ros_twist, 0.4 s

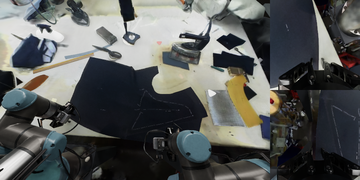R 119 -140 13, 0 0 -100, 100 2 0, 38. L 219 398 14, 0 0 -100, -91 41 0, 37. Camera 120 5 650, 41 5 -91, 6 -100 -3

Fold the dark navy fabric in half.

right_twist: {linear: {x: -0.001, y: 0.000, z: 0.000}, angular: {x: 0.00, y: 0.00, z: 0.00}}
right_gripper: {position: 0.037}
left_twist: {linear: {x: 0.001, y: 0.001, z: 0.002}, angular: {x: 0.00, y: 0.00, z: 0.00}}
left_gripper: {position: 0.037}
